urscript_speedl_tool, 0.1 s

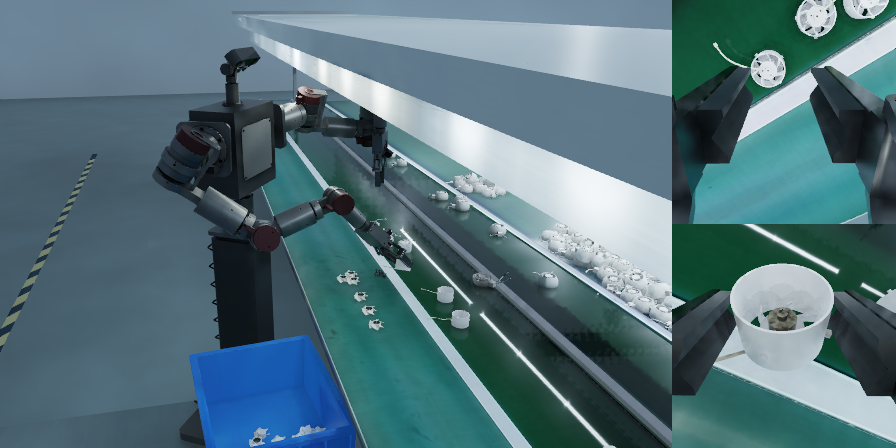R 221 795 1801, 66 72 21, 54 -26 -80, 52. L 173 656 2287, 1 100 -1, -34 0 -94, 34. Camera 871, 0 34 94, 100 0 0

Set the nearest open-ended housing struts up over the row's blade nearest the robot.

speedl(in_tool([-0.041, -0.024, -0.126, 0.36, -0.31, -0.61]), a=5) # right
rq_move(126) # right
speedl(in_tool([0.000, 0.000, 0.000, 0.00, 0.00, 0.00]), a=5) # left
rq_move(154) # left
